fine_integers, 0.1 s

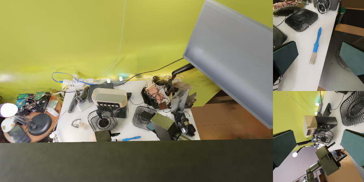R 277 -48 254, 61 64 -47, -32 -34 -88, 82. L 217 99 71, 31 -66 -68, -93 -36 -8, 82. Base. Camera 75 0 836, 53 0 -85, -1 -100 -1
27662,-4783,25398,-19431,7718,-4725,8200,21697,9894,7120,20963,-14932,9765,8200,0,0,0

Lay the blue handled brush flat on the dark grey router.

27686,-4780,25407,-19431,7712,-4732,8200,23226,8682,5490,21504,-15212,8400,8200,-5,2,0
